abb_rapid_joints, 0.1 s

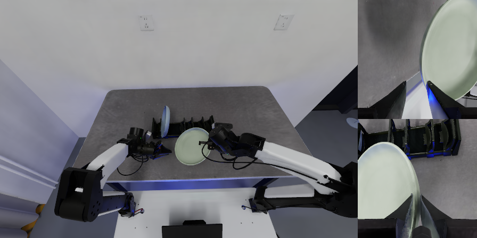R joints 56 69 62 -48 24 51, 236 -92 203, 61 20 -76, 1 -97 -24, 6. L joints -10 75 38 -27 57 -23, 221 114 132, 8 -87 -50, -5 -50 87, 25. Camera -114 59 799, 64 -1 -77, -3 -100 -2
T_ROB_R: MoveAbsJ [56.2,69.3,61.6,-47.6,23.9,50.9], vmax, fine, tool0;
T_ROB_R: g_MoveTo 6.3;
T_ROB_L: MoveAbsJ [-9.7,74.5,37.8,-26.9,56.6,-23.4], vmax, fine, tool0;
T_ROB_L: g_MoveTo 24.7;

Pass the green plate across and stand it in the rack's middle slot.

T_ROB_R: MoveAbsJ [55.9,83.1,78.7,-57.1,39.5,47.8], vmax, fine, tool0;
T_ROB_R: g_MoveTo 0.0;
T_ROB_L: MoveAbsJ [-7.7,72.2,38.4,-24.3,51.0,-11.6], vmax, fine, tool0;
T_ROB_L: g_MoveTo 26.1;
